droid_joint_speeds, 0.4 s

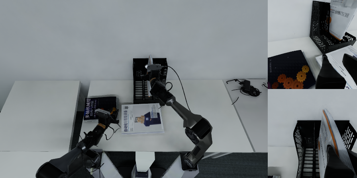R joints 40 101 -94 -53 42 63, 467 -72 322, 89 4 -46, 3 -100 -2, 15. L joints -26 58 -11 -2 -27 -7, 263 170 188, 88 -38 -27, -36 -93 10, 35. Camera -123 16 1021, 55 3 -83, 2 -100 -3

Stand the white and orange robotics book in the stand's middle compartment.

[-0.07, 0.00, 0.49, -0.53, -0.33, 0.76, 1.00, -0.41, 0.04, 0.00, -0.95, 0.08, 0.71, 0.64]
